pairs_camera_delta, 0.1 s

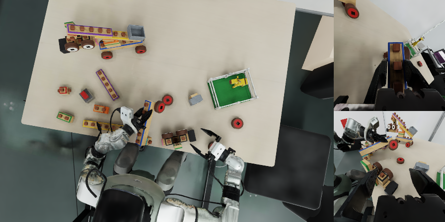R 124 109 799, -79 -53 30, 58 -81 9, 71. L -80 -4 816, 60 -67 43, 75 30 -59, 31. Camera 935, 0 -7 -100

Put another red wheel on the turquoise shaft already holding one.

R: position x=+25 y=+21 z=-2 rotation rx=+0.3 ry=-2.0 rz=+5.6 grip=+1 | L: grip=-31
